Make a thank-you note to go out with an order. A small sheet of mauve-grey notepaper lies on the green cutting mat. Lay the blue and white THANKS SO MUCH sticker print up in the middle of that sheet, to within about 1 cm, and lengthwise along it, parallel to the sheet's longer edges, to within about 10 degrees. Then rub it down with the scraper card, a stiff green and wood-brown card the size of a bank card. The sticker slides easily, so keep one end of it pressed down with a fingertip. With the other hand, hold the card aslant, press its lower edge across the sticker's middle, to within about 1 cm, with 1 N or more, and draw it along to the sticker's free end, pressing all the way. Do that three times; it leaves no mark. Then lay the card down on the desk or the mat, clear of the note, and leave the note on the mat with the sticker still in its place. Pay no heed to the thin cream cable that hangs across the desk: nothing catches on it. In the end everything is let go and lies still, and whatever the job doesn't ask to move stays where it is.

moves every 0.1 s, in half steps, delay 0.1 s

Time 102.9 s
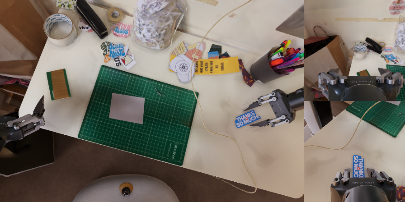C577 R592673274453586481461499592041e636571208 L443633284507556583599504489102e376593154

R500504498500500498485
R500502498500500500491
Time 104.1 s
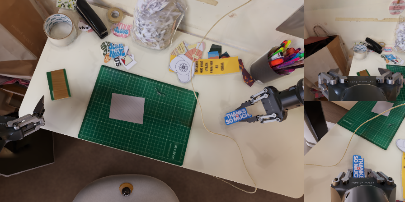C577 R579665275452586485469499595031e637567207 L443633284507556583599504489102e376593154

R454490502500506500490
R452492500500506502490
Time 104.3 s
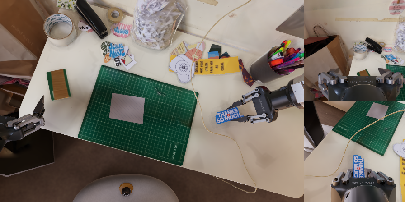C577 R572664275451586487473500596031e637567207 L443633284507556583599504489102e376593154

R440492505500512500490
R424490501500512500490
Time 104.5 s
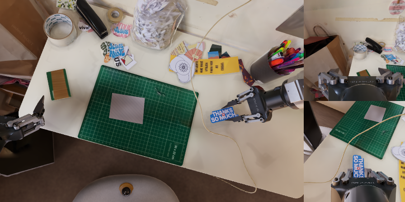C577 R568664276451587489477500597031e637567207 L443633284507556583599504489102e376593154

R450492502500506502490
R452494500500506502490
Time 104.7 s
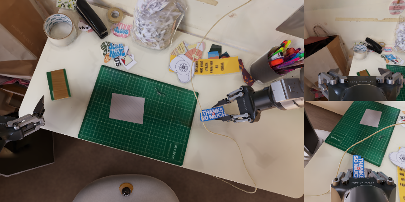C577 R561663276451587491481500598031e636568208 L443633284507556583599504489102e376593154

R440496505502512500490
R420492502500510502490
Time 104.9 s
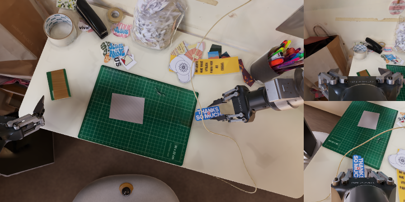C577 R559663276451587492484500599031e636569209 L443633284507556583599504489102e376593154

R450494500
R452496502500508502490
